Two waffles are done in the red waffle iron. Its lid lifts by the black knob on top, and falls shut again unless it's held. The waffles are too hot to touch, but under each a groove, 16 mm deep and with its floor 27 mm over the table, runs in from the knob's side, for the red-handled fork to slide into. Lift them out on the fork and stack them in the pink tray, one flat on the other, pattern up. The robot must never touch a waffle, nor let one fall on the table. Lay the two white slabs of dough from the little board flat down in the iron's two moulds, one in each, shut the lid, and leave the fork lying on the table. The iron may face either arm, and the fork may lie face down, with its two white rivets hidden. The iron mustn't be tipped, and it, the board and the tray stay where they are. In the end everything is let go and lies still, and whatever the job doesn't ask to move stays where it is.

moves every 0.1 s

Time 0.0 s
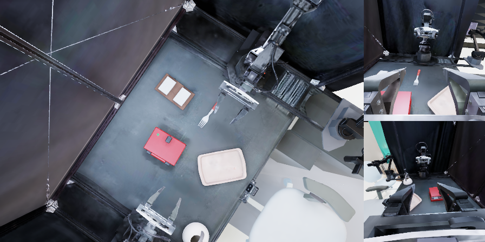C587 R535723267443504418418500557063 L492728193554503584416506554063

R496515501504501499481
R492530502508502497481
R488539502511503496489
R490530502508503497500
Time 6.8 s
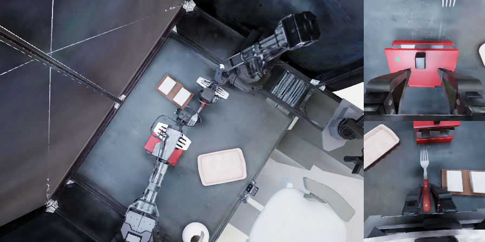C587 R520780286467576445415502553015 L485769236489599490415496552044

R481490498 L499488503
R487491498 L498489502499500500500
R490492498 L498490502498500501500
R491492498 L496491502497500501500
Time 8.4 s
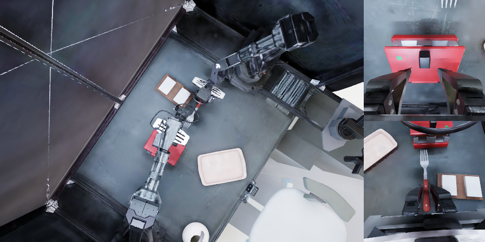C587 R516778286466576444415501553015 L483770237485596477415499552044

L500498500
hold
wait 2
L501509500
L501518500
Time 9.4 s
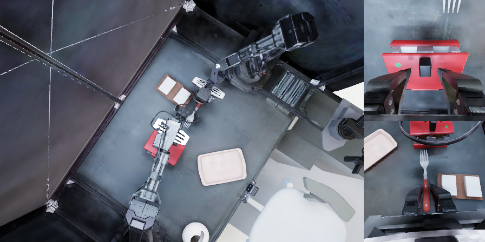C587 R516778286466576444415501553015 L483775238486597480415499553044

L499518498497499501500
L500514498497499501500
L500512498497499501460
L500511498498499501460
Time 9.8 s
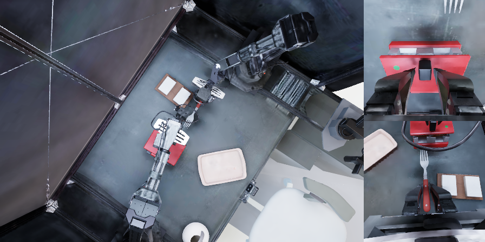C587 R516778286466576444415501553015 L483777238486597479415499553026

L500510498498500501470
L500509499498500501479
L499508499498500501479
L499509499498500501479
L499509499
L499509499
L499505498502500499490
L498502498505500497490
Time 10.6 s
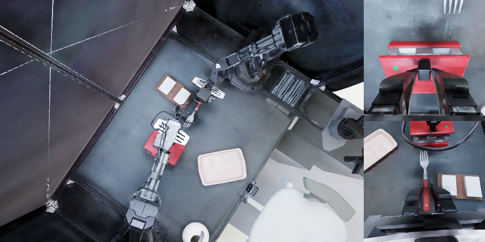C587 R516778286466576444415501553015 L483777237487597481415499553022

L498497497509500495490
L498493496511500493490
L497488495513500492490
L497485494513500492490
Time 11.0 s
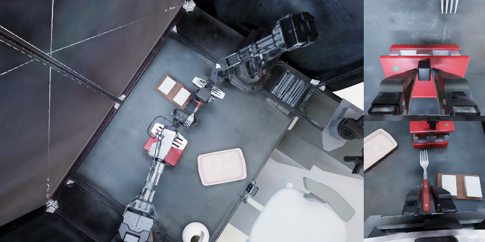C587 R516778286466576444415501553015 L483776237494600495415498552022

L496485494513500491490
L496485494513500491490
L495485493513500491490
L495486492513500492490
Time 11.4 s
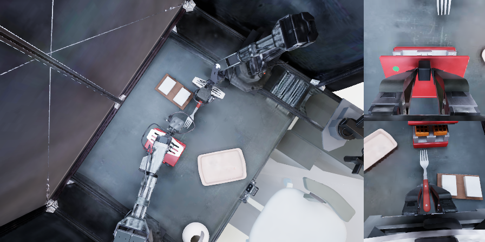C587 R516778286466576444415501553015 L482772235505599511415498552022

L495487492514500492490
L494487492514500492490
L494488491513500492490
L494489491513500492490
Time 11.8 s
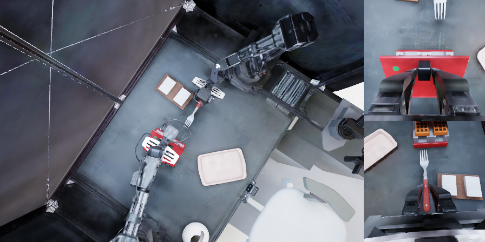C587 R516778286466576444415501553015 L481769233514595528414498552022

L494490490513500492490
L493491490513500492490
L493493490513500492490
L493493490513500492490
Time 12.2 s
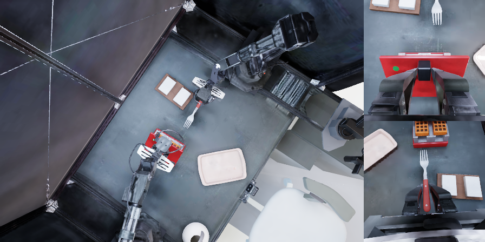C587 R516778286466576444415501553015 L479766230523588541414498552022

L493494490513500492490
L493496490513500492490
L493496490513499492490
L493497490513499492490
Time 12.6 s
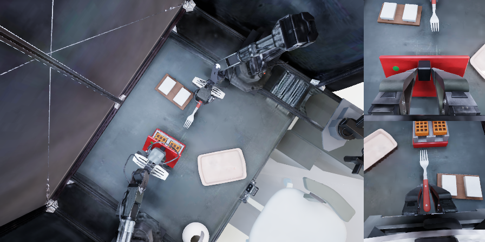C587 R516778286466576444415501553015 L477764227533576557415498552022

R496503493 L492499490512499492490
R492508485 L492499489512499492490
R493506487 L494502493507498495490
R493505486499500500490 L496503494506498495490
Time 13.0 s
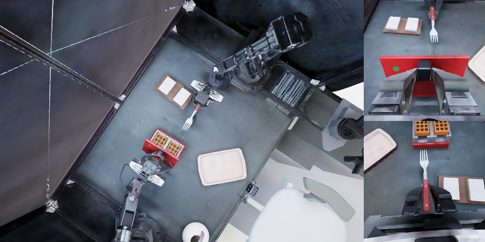C587 R515780283466576444415501553015 L475762224538565566415497552022

R492505488 L495504494506499495490
R492505486 L496503493507499495490
R495503490 L497504496504499496490
R496502492 L498504497502499497490
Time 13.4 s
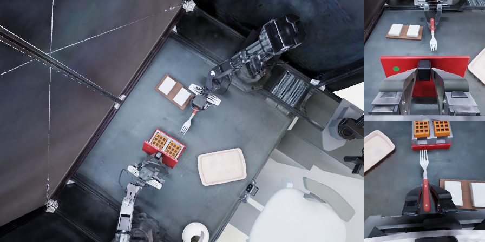C587 R512782279466576444415502553015 L475762223540557572414497551022

R495502493 L498505497501500498490
R496502492499499500490 L498505497501500497490
R496502491 L498505496501500497490
R496502491 L498505496501499497490
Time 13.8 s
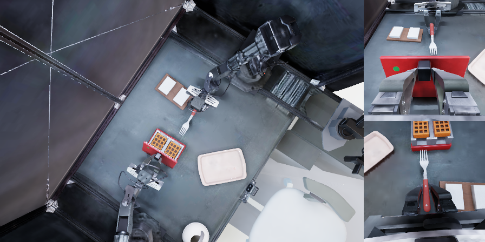C587 R510784277466575443415502553015 L474762222542553574414497551022

R496501491 L498505497501499497490
R497501494 L499505498
R499499496 L499506499
R499498497 L500506499
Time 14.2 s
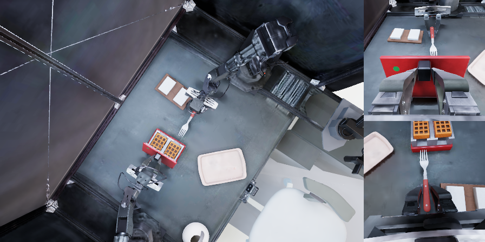C587 R510784276467575443415503553015 L474761221542551575414497551022

R500498498 L500506500
R500498498 L499506500
R501498498 L500506500
R501498498 L500505500
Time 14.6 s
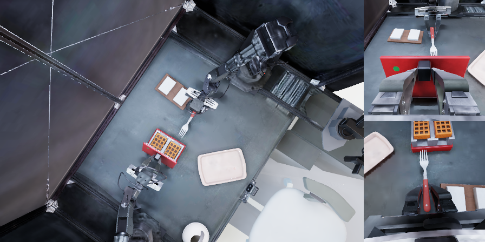C587 R510784275467575443415503553015 L474761221542551575414497551022

R500498499 L500505500
L500504500
L499504500
L500504499
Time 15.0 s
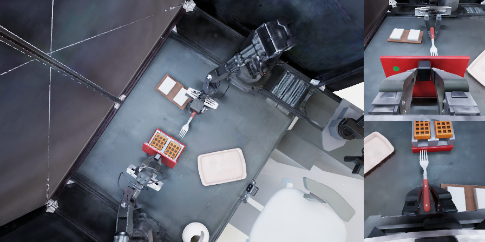C587 R510784275467575443415502553015 L474761221543550575414498551022

L499505499
L500503499
L500503499
L500503499
L499503499
L499503499
L499503499
L499503500
L499503500
L499503500
L499503499
L499503499
L499503499
L499502500
L499502500
L499503499
R498500494500501499490 L499503499
R496500488501502499490 L499503499
R494501484501502499490 L499502499
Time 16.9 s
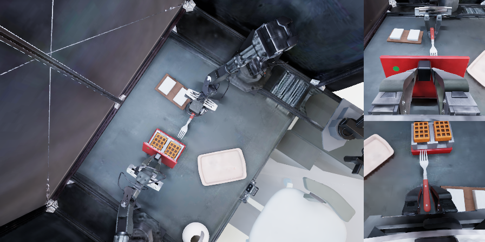C587 R509783273466575444416502554015 L474762222543550575414498551022

R494503483501502498490 L499502500
R492503482 L499502500
R489502482 L499503499
R488501479 L499503499
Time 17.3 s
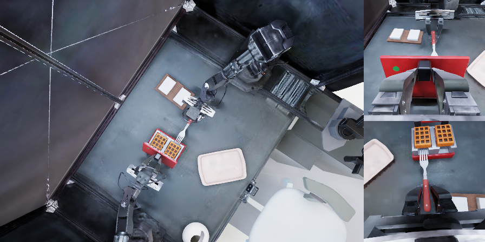C587 R506783267466576444416503555015 L474762222543550575414498551022

R486501478 L499503499
R486502476 L499502499
R485502475 L499502499
R485502475 L499502500
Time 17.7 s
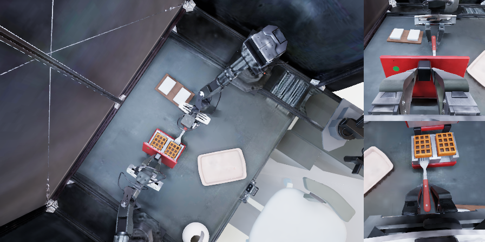C587 R501784260466576444417503555015 L474762222543550575414498551022

R486501477 L499502500
R490501484 L499502499
R496495492499500502490 L499503499
R498488498498500502490 L499503499
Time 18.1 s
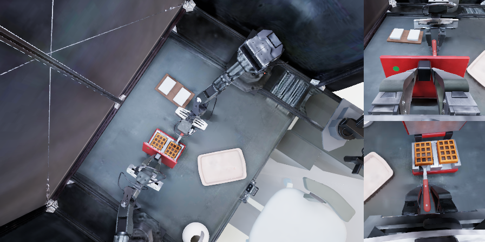C587 R498783254466576444417503555015 L474762222543550575414498551022

R502481503497501503490 L499502499
R504475508496500503490 L499502500
R505482508497500502490 L499502500
R502492507 L499503499
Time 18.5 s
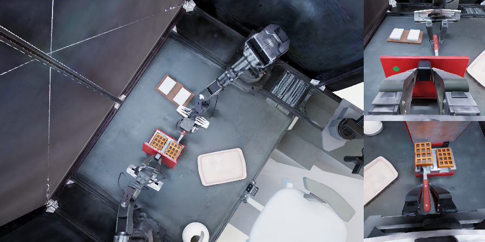C587 R499777254464572441416502554015 L474762222543550575414498551022

R500499505 L499503499
R500500504 L499503499
R500500504 L499502499
R500500503 L499502499
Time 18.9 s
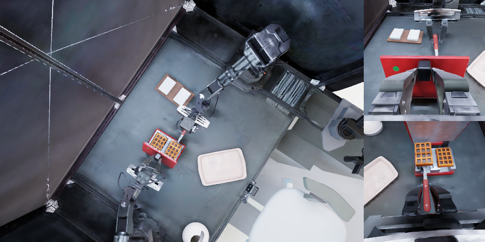C587 R499777255464572441416503554015 L474762222543550575414498551022

R500499503 L500502499
R500500502 L499502500
L499502500
L499502499
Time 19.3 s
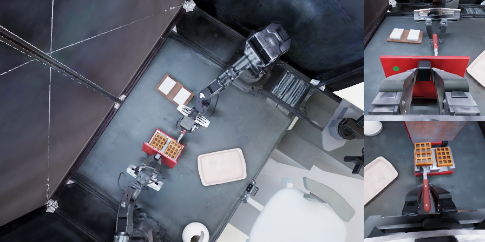C587 R499777255464572441416503555015 L474762222543550575414498551022

L499502500
L499502500
L499503499
R511497508 L499503499
R524495516500498501490 L499502500
R520495514 L499502499
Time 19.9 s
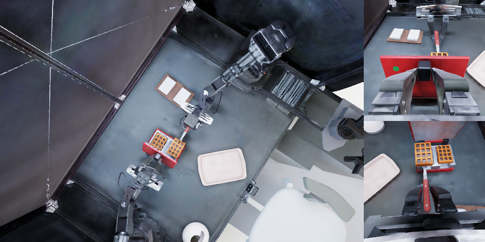C587 R503776258464572441416502554015 L474762222543550575414498551022

R522500501501491500490 L499503499
R527505490502484499490 L499502499
R531508481502479499490 L499502499
R532509477502477499490 L499502500
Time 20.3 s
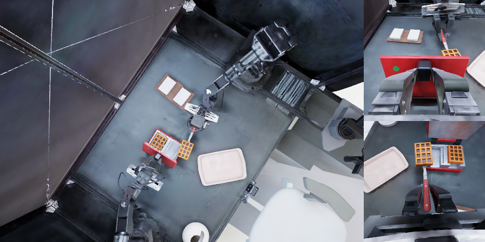C587 R511776256474573437408501539015 L474762222543550575414498551022

R531511475503476499490 L499502499
R529509473503476500490 L499502500
R528509473503476500490 L499502500
R528509473503476499490 L499502499
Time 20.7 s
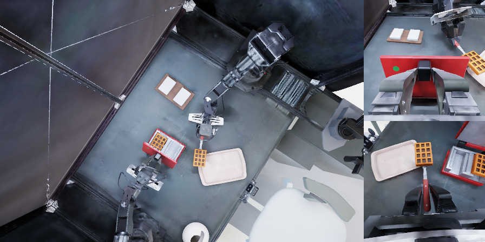C587 R519779247492575435401500512015 L474762222543550575414498551022

R528509473503476499490 L499503499
R528509474503476500490 L499502500
R528509474503476499490 L499502499
R529509474503476499490 L499502500
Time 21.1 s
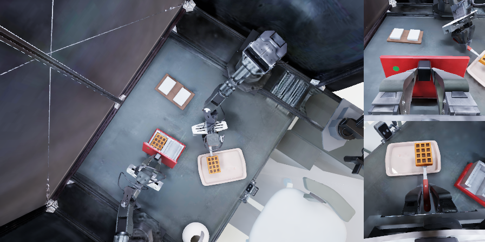C587 R526781239508577437401500487015 L474762222543550575414498550022

R524507477507481500490 L499502500
R519505481511486502490 L499502500
R512502487514491504490 L499502499
R507499491515494506490 L499502499
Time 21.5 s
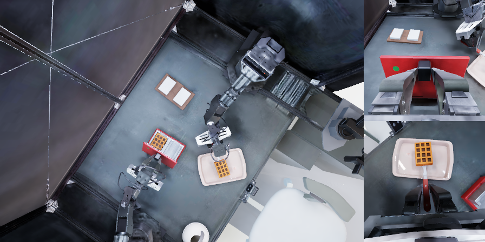C587 R532782232518585451405503470015 L474762222543550575414498550022

R504496492516497507490 L499502500
R504493491516497507490 L499502500
R502491497514497507490 L499503499
R498490503511497506490 L499503499
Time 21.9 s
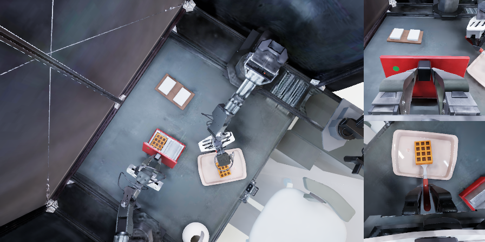C587 R534780230513594469405503469015 L474762222543550575414498550022

R493492512506498504490 L499502499
R490492517502499503490 L499502500
R488494523499500501490 L499502500
R486498530 L499502500
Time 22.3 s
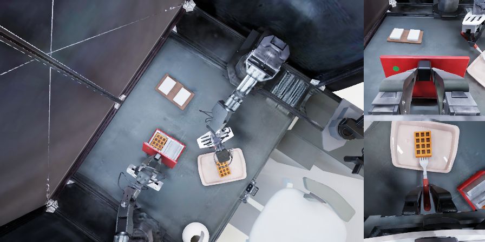C587 R531778237511595472405501467015 L474762222543550575414498550022

R486491532494501499490 L499503499
R487481533491501497490 L499502500
R483482533489508498490 L499503499
R480488532489514498490 L499503499
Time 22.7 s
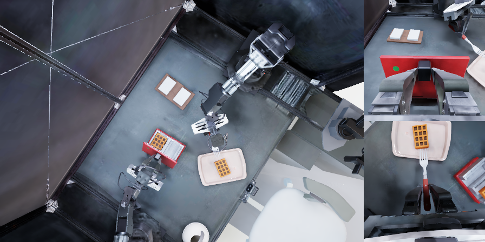C587 R525773250511592462404500471015 L474762222543550575414498550022

R486494521493512499490
R484499520494514499490
R483503523494517499490 L499502500
R477505529493521500490
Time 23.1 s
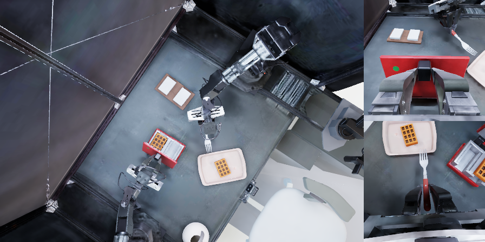C587 R519773259504588453401499490015 L474762222543550575414498550022

R474505532493522501490 L500503499
R475505531493522500490 L499502500
R476506530493522499490 L499502499
R476506531493522499490 L499502500
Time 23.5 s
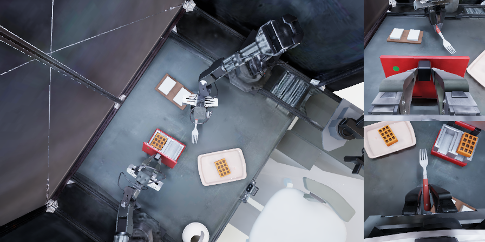C587 R511774272489584446401498516015 L474762222543550575414498550022

R475506531493522500490 L499502499
R475506531493523500490 L499502500
R476506531494523499490 L499503499
R486505520496515499490 L499502500
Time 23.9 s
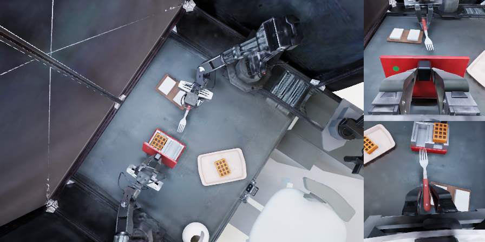C587 R503776284474579445409499541015 L474762222543550575414498550022

R485509514496512499490 L499502500
R484512509495512499490 L499502499
R484514510495512498490 L499503499
R487514503497509498490 L499502499
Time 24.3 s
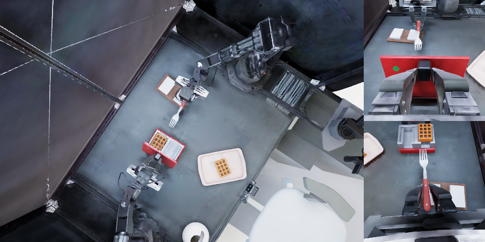C587 R498778288465576445415500553015 L474762222543550575414498550022

R492514496499504498490 L499502500
R495513492 L499503499
R497510490 L499503499
R495508490
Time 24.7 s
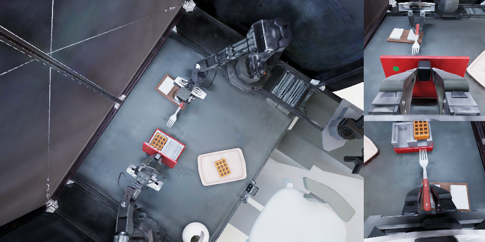C587 R496781287465576445417501555015 L474762222543550575414498550022

R495507490499500500490 L500502499
R495507490 L499502500
R495507491 L499502499
R497505493 L499503499
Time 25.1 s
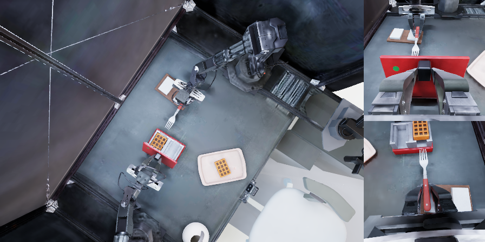C587 R495783285464575445417501556015 L474762222543550575414498550022

R499503494 L499502500
R499502495
R499502496 L499502500
R500502496 L499502499
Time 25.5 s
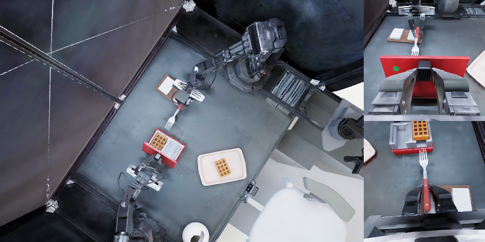C587 R495783285464575445417501556015 L474762222543550575414498550022

R499502496 L499502499
R500502497 L499502500
R500501498 L499502500
L499503499
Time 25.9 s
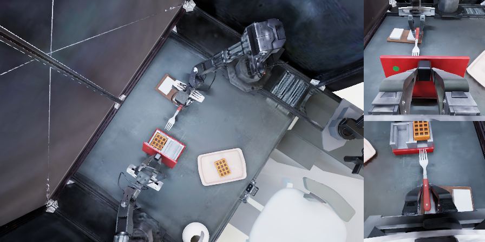C587 R494784284465575445417502555015 L474762222543550575414498550022

L499502499
L499502499
hold
L499502499
hold
R497501494500501499490 L499502500
R494502489501502499490 L499503499
R491501483 L499502499
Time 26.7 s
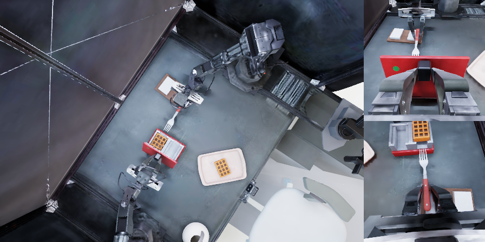C587 R493784281465576446417502556015 L474762222543550575414498550022

R489500480 L499502500
R486500478 L499502499
R485499478 L499502499
R485499476 L499502499
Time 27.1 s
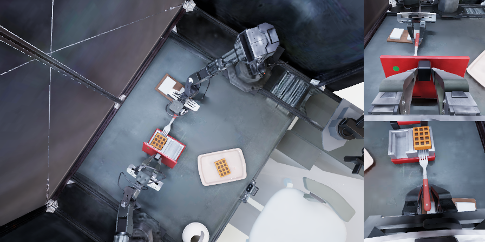C587 R489784275465577446418502556015 L474762222543550575414498550022

R483498474 L499502499
R483499473 L499503499
R484498475 L499502499
R488499483 L499502499
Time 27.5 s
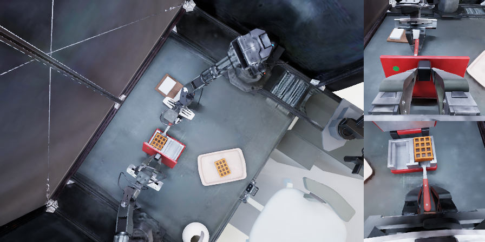C587 R483785265465577446417502556015 L474762222543550575414499550022

R493492492499500501490 L499502499
R497486499497500502490
R500478505496500503490 L499502500
R502471509495501504490 L499502500
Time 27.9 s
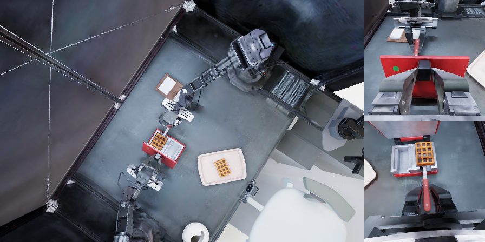C587 R483782263465575444417503556015 L474762222543550575414499550022

R503478510496501503490 L499502500
R501488507 L499503499
R500495506 L499502500
R500495505 L499502500
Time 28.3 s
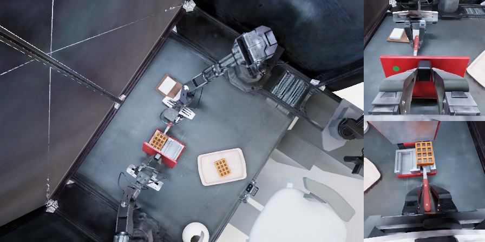C587 R484778264464573442417503556015 L474762222543550575414499550022

R500496504 L499502499
R499495505 L499502500
R499496503 L499502500
R500498502
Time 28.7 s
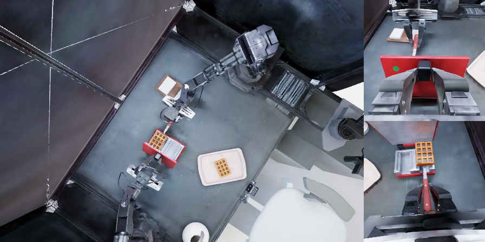C587 R483777265463572442417503556015 L474762222543550575414499550022

L499502499
L499502500
L499502499
L499502499
L499502500
R515499503 L499502500
R529495505500499501490 L499502499
R524496503 L499502499
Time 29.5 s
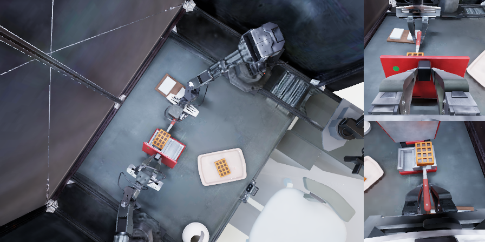C587 R489776267462572442417502556015 L474762222543550575414499550022

R529498496501495500490 L499502500
R536501491502491499490 L499502499
R532501490502491500490 L499502499
R532504483502487499490 L499503499
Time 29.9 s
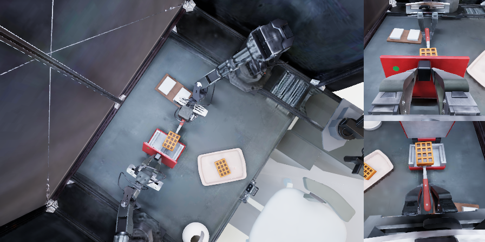C587 R498775265466573440413501550015 L474762222543550575414499550022

R533505478502482499490
R526505481502485499490 L499503499
R527506479502484499490 L499502499
R529507477503482499490 L499502499
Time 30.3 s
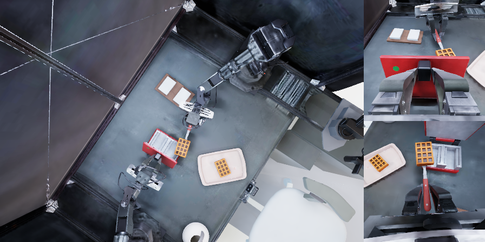C587 R506776259478574436406500533015 L474762222543550575414499550022

R534508472503478499490 L499502499
R534507469503476500490 L499503499
R534507469503476499490 L499503499
R535507470503476499490 L499502500
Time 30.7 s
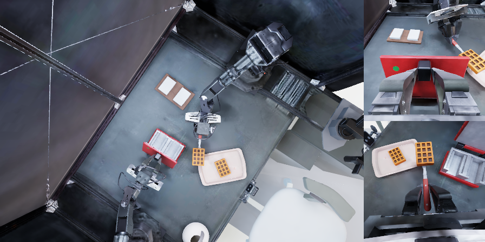C587 R517777248496576435400500506015 L474762222543550575414499550022

R535508470503477499490 L499502500
R534508471503477499490
R534507470503477500490 L499502500
R534507471503477499490 L499502500
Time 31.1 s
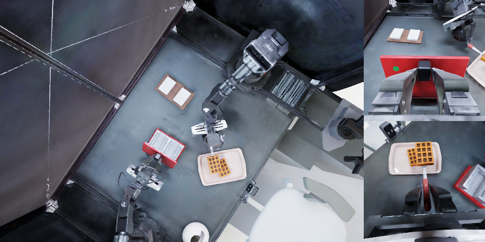C587 R528779238513578439402500478015 L474762222543550575414499550022

R527505477508483501490 L499502500
R518504483513489503490 L499502499
R509501488516494506490
R505499490517496507490 L499502500
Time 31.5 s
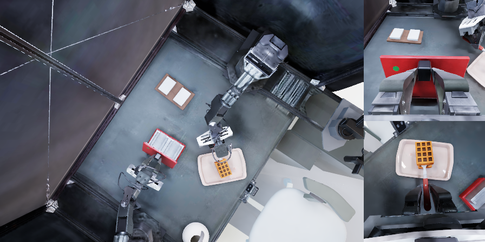C587 R533779232518587454405502468015 L474762222543550575414499550022

R503495492517497508490 L499502500
R502493494516498507490
R499492501512497506490 L499502499
R496493507509497505490 L499502499
